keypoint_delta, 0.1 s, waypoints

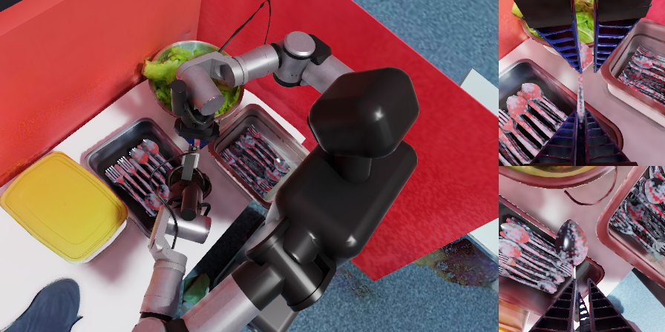R 63 980 445, 7 100 -1, 99 -7 -10, 18. L 48 1010 389, 8 60 79, 100 0 -10, 11. Camera 1176, 21 91 36, 97 -22 0

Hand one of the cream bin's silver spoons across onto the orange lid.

R546504506507500498498500514 L454483479454500505477499496
